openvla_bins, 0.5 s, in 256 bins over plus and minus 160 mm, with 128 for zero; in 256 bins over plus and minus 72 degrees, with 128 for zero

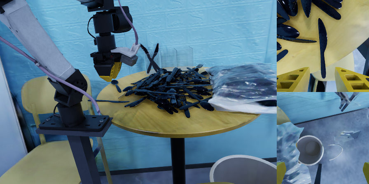R 523 -310 498, 23 60 77, 96 -2 -27, 94. L -89 -51 642, 9 92 38, -34 39 -86, 30. Camera 283, -12 -92 -38

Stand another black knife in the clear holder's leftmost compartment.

128 128 128 128 128 128 255 129 145 137 128 128 128 83
